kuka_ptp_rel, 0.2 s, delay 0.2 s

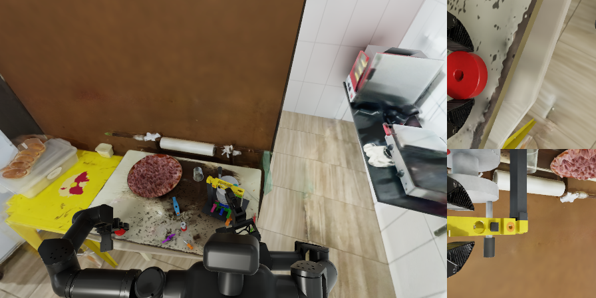R joints -37 -37 87 -138 80 69 27, 444 11 282, 92 40 -2, 1 0 100, 39. L joints 89 91 69 -82 -75 -51 -11, 340 604 15, 22 7 -97, -28 96 0, 60. Camera -121 26 1207, 68 1 -73, 4 -100 2

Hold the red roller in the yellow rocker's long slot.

R: GRIP(39.3)
L: PTP_REL {A1 -0.51, A2 -0.43, A3 0.60, A4 -0.39, A5 0.01, A6 -1.11, A7 -0.41}
L: GRIP(19.1)
